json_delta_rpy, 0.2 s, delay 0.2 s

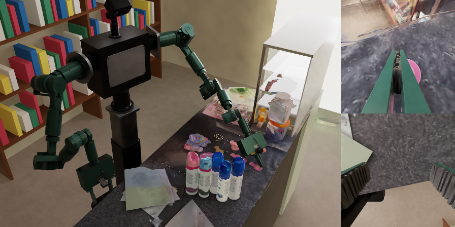R 456 -456 146, 22 -2 -97, 1 -100 2, 80. L 750 331 25, 71 -12 -70, -16 -99 0, 0. Base. Camera 1413 -945 1281, -60 56 -56, 68 73 0

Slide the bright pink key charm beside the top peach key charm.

{"left": {"position": {"x": -4.5, "y": 6.1, "z": -0.2}}, "base": {"forward": 0.0, "left": -0.1, "turn_left": -0.1}}
